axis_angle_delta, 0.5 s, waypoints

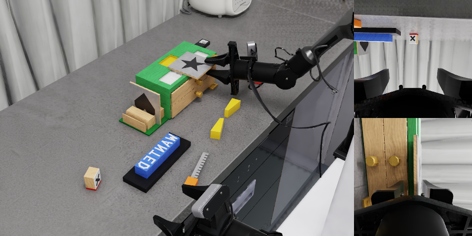R 431 -164 105, 96 25 -14, 15 0 99, 33. L 184 303 105, 99 2 -14, -2 100 -3, 89. Camera -188 752 806, 49 -60 -63, -78 -63 0

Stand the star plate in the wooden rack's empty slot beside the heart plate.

right position: 0.0 0.0 0.5; rotation: 0.17 -0.97 0.19 0.9; gripper: 3.2
left position: 0.0 0.0 0.0
